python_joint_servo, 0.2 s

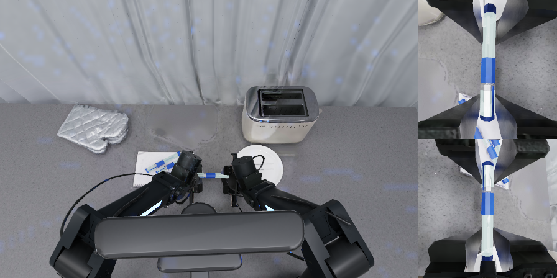R joints 23 100 43 7 -9 113, 360 -72 97, 50 38 -78, 85 -8 52, 17. L joints -34 108 61 -11 0 -117, 363 8 106, 41 -29 -87, -90 5 -44, 18. Camera 70 -19 929, 47 -1 -89, -6 -100 -2
right.servo_j([0.393, 1.747, 0.752, 0.128, -0.152, 1.977])
right.gripper.move(0.017)
left.servo_j([-0.586, 1.882, 1.060, -0.197, -0.004, -2.034])
left.gripper.move(0.018)

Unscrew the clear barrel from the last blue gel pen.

right.servo_j([0.438, 1.746, 0.587, 0.459, -0.046, 1.960])
right.gripper.move(0.000)
left.servo_j([-0.548, 1.962, 1.246, -0.465, 0.094, -2.069])
left.gripper.move(0.000)
